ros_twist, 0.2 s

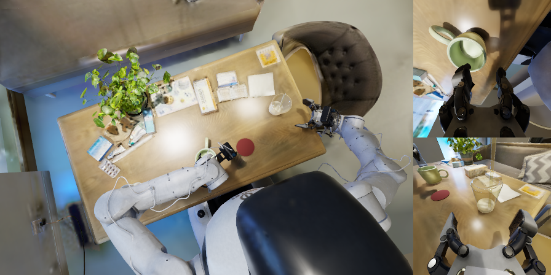R 312 -416 84, 65 75 -11, 76 -65 -1, 120. L 220 60 126, 1 -1 -100, -96 -29 -1, 53. Camera 247 65 1136, 10 -4 -99, -37 -93 0

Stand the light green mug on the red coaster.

right_twist: {linear: {x: -0.007, y: -0.004, z: -0.013}, angular: {x: 0.00, y: 0.00, z: 0.00}}
right_gripper: {position: 0.120}
left_twist: {linear: {x: -0.021, y: -0.022, z: -0.016}, angular: {x: 0.00, y: 0.05, z: -0.04}}
left_gripper: {position: 0.052}
